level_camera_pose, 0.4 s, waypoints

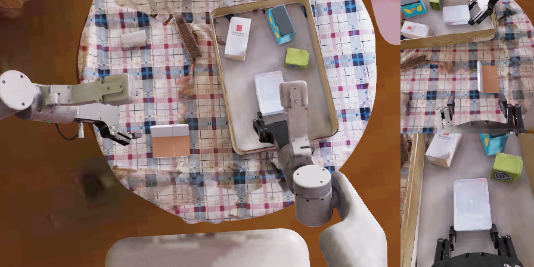R 148 1145 256, -12 73 67, 98 0 17, 53. L -123 1047 239, 66 75 7, 11 0 -99, 70. Camera 1164, 0 98 19, 100 0 0
R537786314488573567598500517053 L469762310566575507511500401070

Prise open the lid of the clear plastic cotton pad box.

R537776314484573567597501523038
